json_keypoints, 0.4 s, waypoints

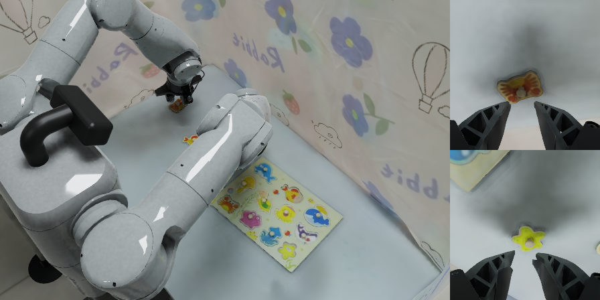R 518 120 49, 25 36 -90, -84 55 -1, 26. L 463 374 40, 8 35 -93, -98 22 0, 27. Camera -77 -540 1112, 39 48 -79, 77 -63 0
{"right": {"points": [488.0, 76.1, 156.8, 537.0, 107.0, 49.2, 498.4, 132.2, 48.8]}, "left": {"points": [453.9, 331.9, 152.3, 439.8, 378.9, 40.3, 486.0, 368.4, 40.1]}}

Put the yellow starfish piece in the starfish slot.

{"right": {"points": [476.6, 80.3, 141.4, 534.0, 116.2, 39.6, 497.7, 145.1, 39.9]}, "left": {"points": [453.8, 331.9, 152.3, 440.1, 378.9, 40.3, 485.7, 368.6, 40.1]}}
